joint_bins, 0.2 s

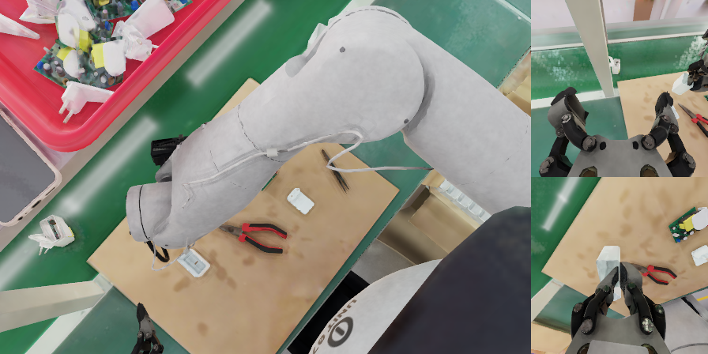R joints -154 97 133 -82 152 45 -32, 404 6 89, 14 -10 -99, -65 -76 -1, 2. L joints 128 -78 -94 -136 78 -2 -15, 355 249 184, 96 -13 -26, -14 -99 0, 120. Camera 232 -3 898, 13 -15 -98, -76 -65 0

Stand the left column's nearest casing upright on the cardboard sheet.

117 134 124 139 123 126 131 0 128 128 128 128 128 128 128 255
